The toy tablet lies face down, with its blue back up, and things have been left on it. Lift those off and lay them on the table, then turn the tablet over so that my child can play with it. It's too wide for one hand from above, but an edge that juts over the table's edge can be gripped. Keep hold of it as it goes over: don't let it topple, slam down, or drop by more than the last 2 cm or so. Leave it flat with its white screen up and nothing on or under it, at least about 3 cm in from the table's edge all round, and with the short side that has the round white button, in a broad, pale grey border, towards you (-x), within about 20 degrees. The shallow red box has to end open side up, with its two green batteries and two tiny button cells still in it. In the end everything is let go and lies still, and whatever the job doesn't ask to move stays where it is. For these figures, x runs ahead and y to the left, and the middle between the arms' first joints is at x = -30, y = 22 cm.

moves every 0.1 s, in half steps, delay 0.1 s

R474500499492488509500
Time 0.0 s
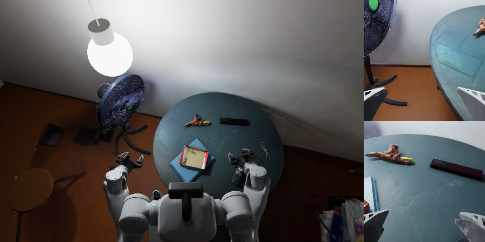C561 R572807366479558578596499527079e566793245 L421808363520559578597499476079e431793240

R452502499487478518500
R425500502481464526500
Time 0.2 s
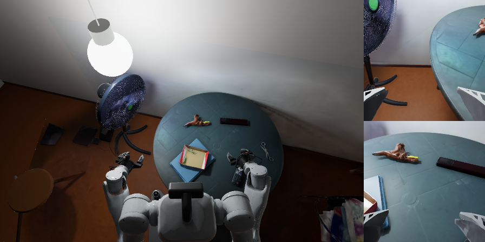C561 R569807365472560575595505532079e568793246 L421808363520559578597499476079e431793240

R403502500475454533500
R396498499474448522500
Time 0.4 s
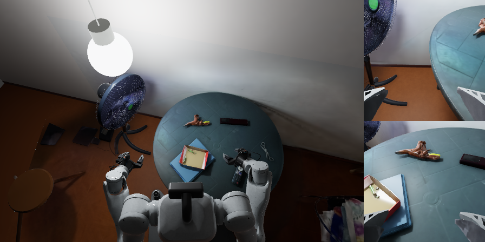C561 R557807365449561561585523548079e577792253 L421808363520559578597499476079e431793240

R390502497475444511500
R397500492485444487500
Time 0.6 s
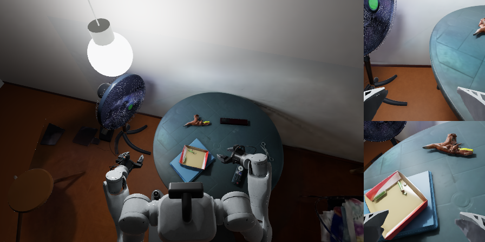C561 R548808364438563548575530558079e585789260 L421808363520559578597499476079e431793240

R411500485491448467500
R438508477496456458500e619360604
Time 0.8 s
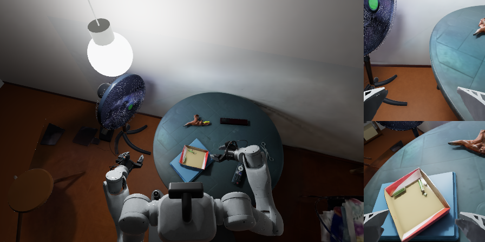C561 R537807364434567533565529570079e597781269 L421808363520559578597499476079e431793240

R461506481503466459500
R471500488505474465500
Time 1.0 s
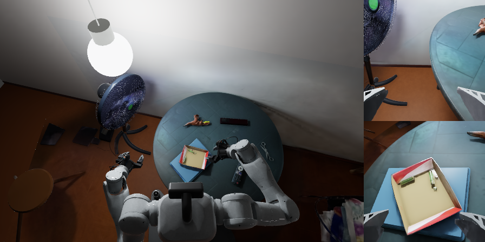C561 R531808361442579523557519580079e610765282 L421808363520559578597499476079e431793240

R476498491506478471500
R485496496506484477500
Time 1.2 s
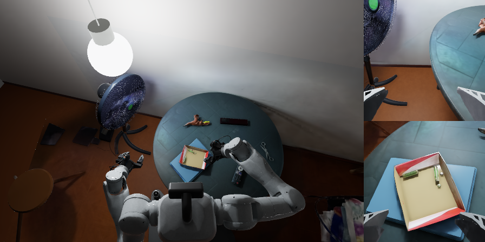C561 R528808360447583520553514584079e612758288 L421808363520559578597499476079e431793240

R485494496507486480500
R487496497505486478500
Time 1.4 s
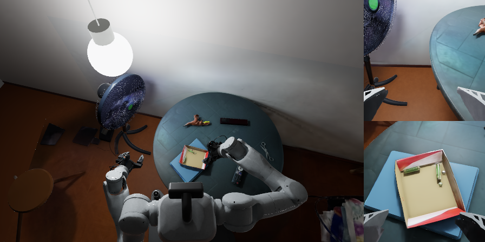C561 R526808359454587519549507587079e613749295 L421808363520559578597499476079e431793240

R487494497505486478500
R486492501509486476500
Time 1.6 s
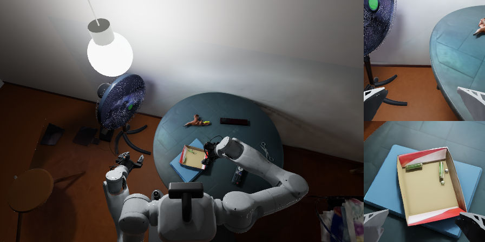C561 R525808359460590518545503589079e612743301 L421808363520559578597499476079e431793240

R481492497509482474500
R478492495509478468500
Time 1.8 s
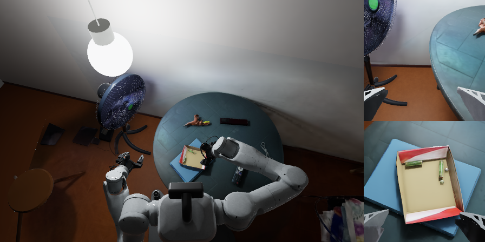C561 R523808358467593518540497592079e610735308 L421808363520559578597499476079e431793240

R478492498510478466500
R483492499510480469500
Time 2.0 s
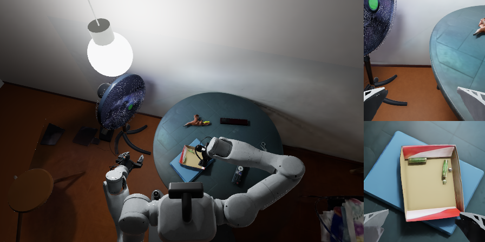C561 R521808357474595518534492594079e606728315 L421808363520559578597499476079e431793240

R484496494507482472500
R493498496504490485500
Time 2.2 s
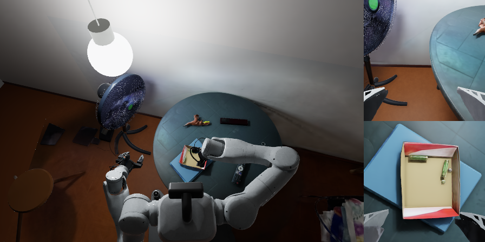C561 R518807357483597519527486595079e600720321 L421808363520559578597499476079e431793240

R499498502502496494500
hold
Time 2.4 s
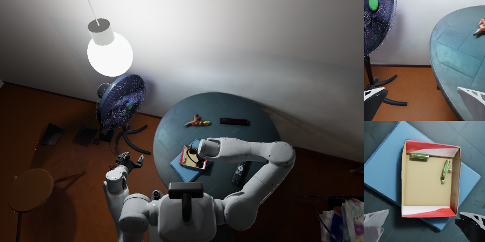C561 R518807357486597520523484596079e596716324 L421808363520559578597499476079e431793240

hold
hold
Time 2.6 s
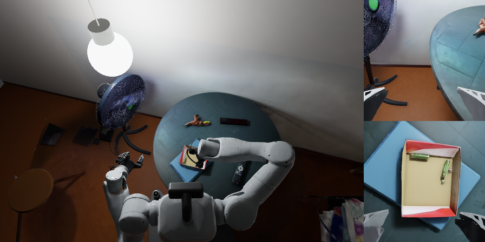C561 R517807357486597520523483596079e596716324 L421808363520559578597499476079e431793240

hold
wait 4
R483522489504504495482
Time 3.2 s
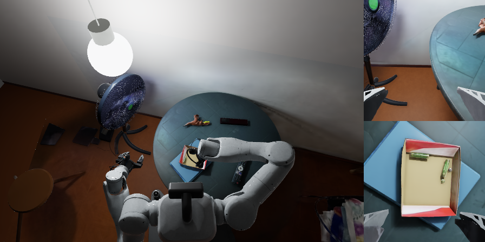C561 R518807357487597520523483596079e595716325 L421808363520559578597499476079e431793240

R467542477508506491482
R443562455507502488466
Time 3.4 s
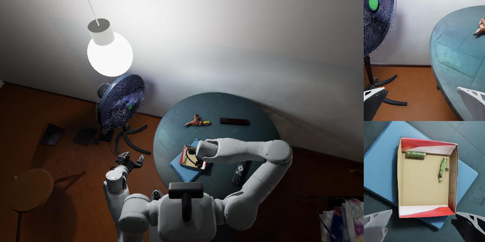C561 R517810356491597523526480594067e593717327 L421808363520559578597499476079e431793240

R430568452510504485474e366504579
R444556458506502487476e373486561
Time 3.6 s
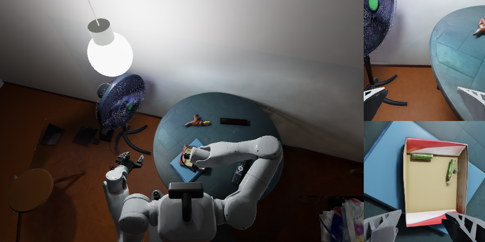C561 R511816352496596527528475593045e583719334 L421808363520559578597499476079e431793240

R470540477506498490487
R485518493504500495494
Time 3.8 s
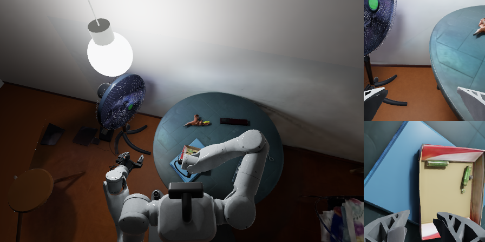C561 R506821349500596529527472592030e572719340 L421808363520559578597499476079e431793240

R496508492e483494504
hold
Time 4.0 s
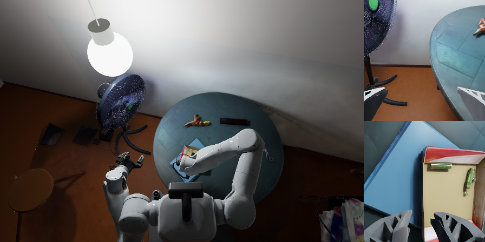C561 R505823348502595530527471592027e568719341 L421808363520559578597499476079e431793240

hold
hold
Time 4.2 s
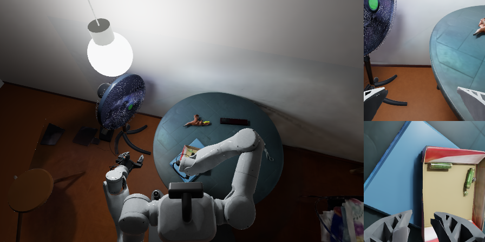C561 R505823348502595530526470592027e567718341 L421808363520559578597499476079e431793240

hold
R499526507
R500554516
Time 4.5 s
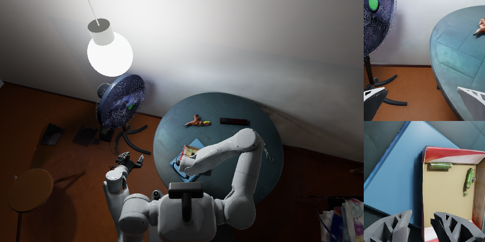C561 R504824349501595531526470592027e567720342 L421808363520559578597499476079e431793240

R504574517
R503580518e475540511
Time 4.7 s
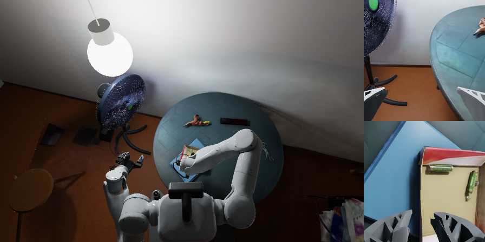C561 R504831351501595531526470592027e565724342 L421808363520559578597499476079e431793240

R503564513498500499489e475524508
R505544509498500499489
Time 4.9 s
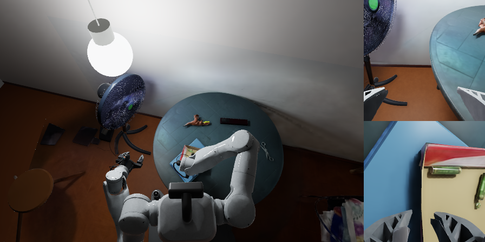C561 R504838353501595530527470592022e563727343 L421808363520559578597499476079e431793240

R502522504500500500487
R503506500500500500492
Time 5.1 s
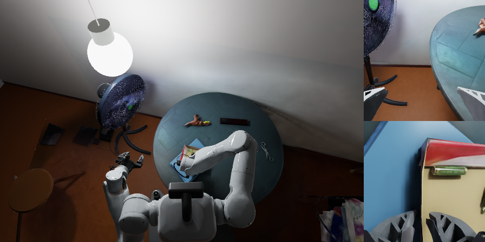C561 R505841354501595530527471592012e563728343 L421808363520559578597499476079e431793240

R500500497500500500495
Re487486503
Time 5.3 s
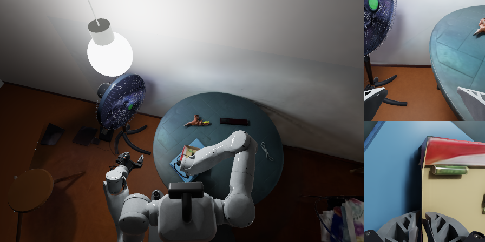C561 R505841354501595530527471592008e562728343 L421808363520559578597499476079e431793240

R500500500500500500493e487486503
R500498503501498498495
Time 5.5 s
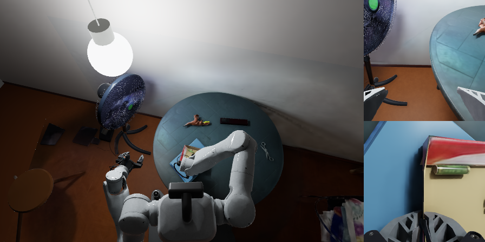C561 R505841353501595530527471592002e561727344 L421808363520559578597499476079e431793240

hold
hold
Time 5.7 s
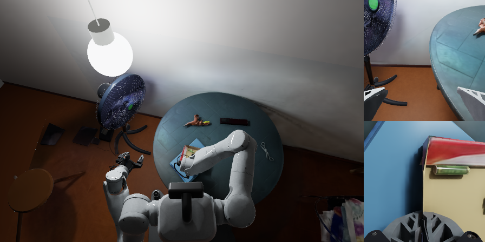C561 R505841354502595530527470592002e561727344 L421808363520559578597499476079e431793240

hold
hold
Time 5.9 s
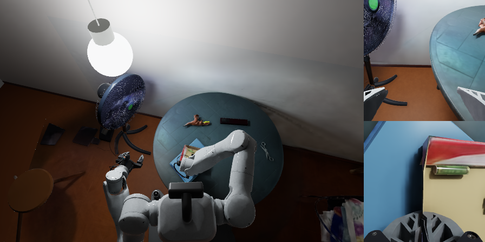C561 R505841353502595530526470592002e561727344 L421808363520559578597499476079e431793240

hold
hold
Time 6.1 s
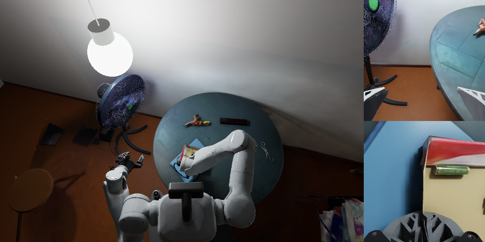C561 R505841353502595530526470592002e561726344 L421808363520559578597499476079e431793240

hold
R500472500
R500446500
R513436513502496501499
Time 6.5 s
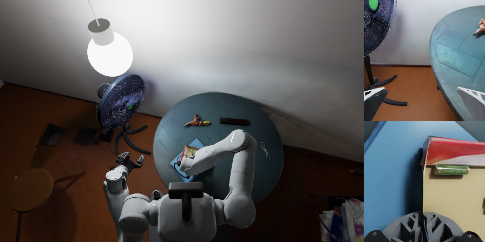C561 R506837353503596529526471592002e562723343 L421808363520559578597499476079e431793240

R526440522502494504499
R553464534503494503499
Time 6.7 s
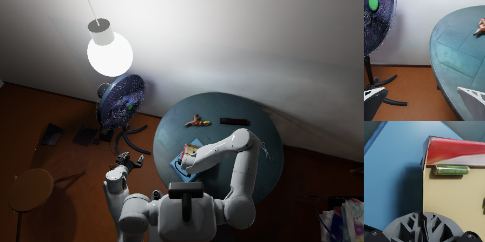C561 R508832354501596529525471593002e566720342 L421808363520559578597499476079e431793240

R574486539502492501499e558460471
R590498536498492499499e557460467
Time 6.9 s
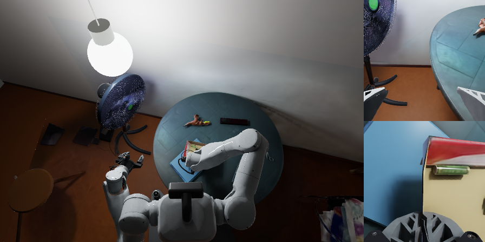C561 R515829358498596529521472594002e573715338 L421808363520559578597499476079e431793240

R592496543501492498499
R589498540501492498499
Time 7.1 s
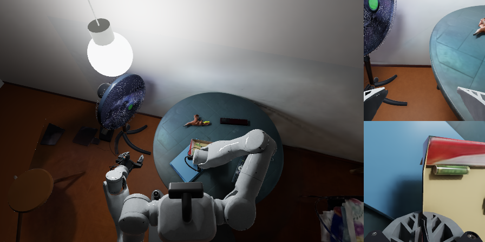C561 R524829362497596529517472594002e579711335 L421808363520559578597499476079e431793240

R590500542501492498499
R590500542501492498499
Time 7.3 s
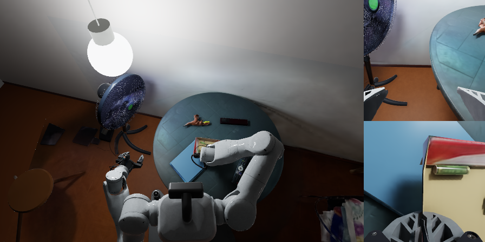C561 R532829366496596529512472595002e584708331 L421808363520559578597499476079e431793240

R590500542501494498499
R590498542501492498499e542492465
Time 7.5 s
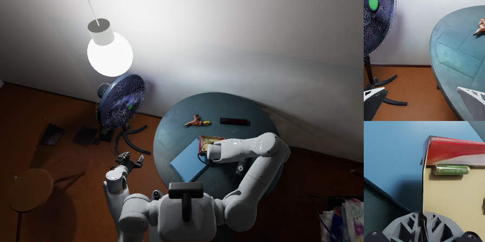C561 R541830369495596529509472595002e588707328 L421808363520559578597499476079e431793240

R590498542503492500499e542498465
R589500540503494500499
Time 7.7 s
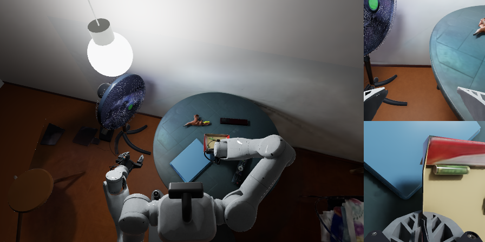C561 R550830373494595529505471596002e591706325 L421808363520559578597499476079e431793240

R592500540501492498499
R590500542501492498499
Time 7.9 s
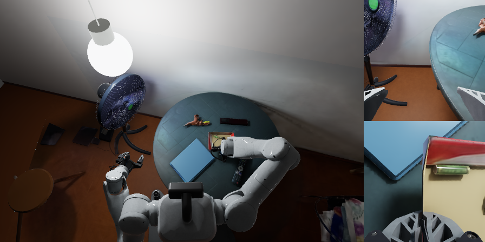C561 R556830376493595529502471596002e593705323 L421808363520559578597499476079e431793240

R592500543501494498499
R587506539501492498499e527520483
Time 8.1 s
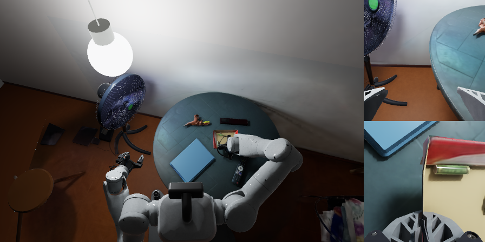C561 R567830381492595529498471596002e595706321 L421808363520559578597499476079e431793240

R587512539501492498499e526528488
R555536525
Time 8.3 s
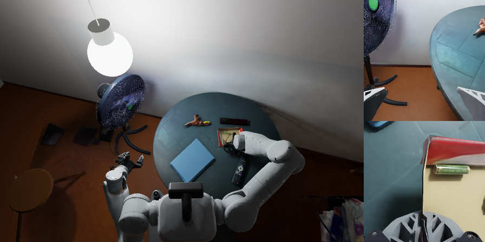C561 R576831385491596528494471596002e597708320 L421808363520559578597499476079e431793240

R530556517501498498499
R507560504
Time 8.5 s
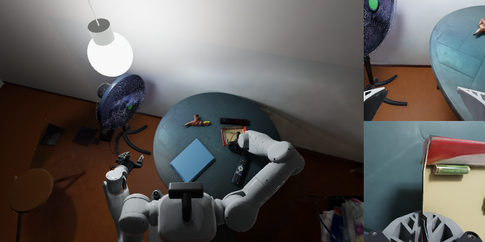C561 R580836387492595529494471595002e597712321 L421808363520559578597499476079e431793240

R499552502
R493536502
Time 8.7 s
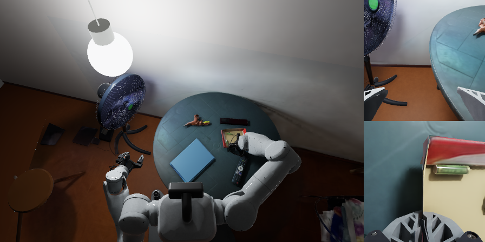C561 R581841387492596528493471595002e597714323 L421808363520559578597499476079e431793240

R493526502e503526503
R492510506e506516499
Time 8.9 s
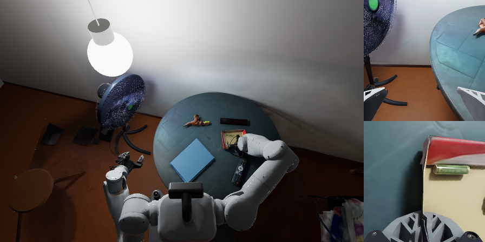C561 R581845386492596528492471595002e596717324 L421808363520559578597499476079e431793240

R495502503
R495498506
